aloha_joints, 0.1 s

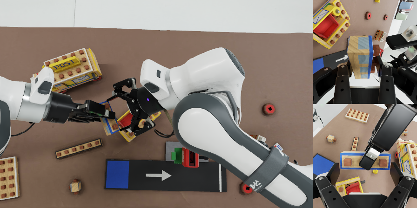R joints -16 29 58 -92 33 124 -97, 507 114 306, -25 78 -57, 90 40 14, 87. L joints -39 -3 26 -117 -54 106 5, 502 139 286, -12 -78 -62, 15 -63 76, 44. Camera 450 10 878, 15 -2 -99, 0 -100 2
[-0.677, -0.059, 0.455, -2.043, -0.936, 1.847, 0.085, 0.50, -0.279, 0.499, 1.021, -1.606, 0.583, 2.163, -1.700, 0.99]

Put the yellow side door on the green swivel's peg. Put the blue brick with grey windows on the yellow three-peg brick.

[-0.678, -0.059, 0.454, -2.044, -0.935, 1.850, 0.083, 0.04, -0.257, 0.508, 1.012, -1.618, 0.589, 2.206, -1.698, 1.00]
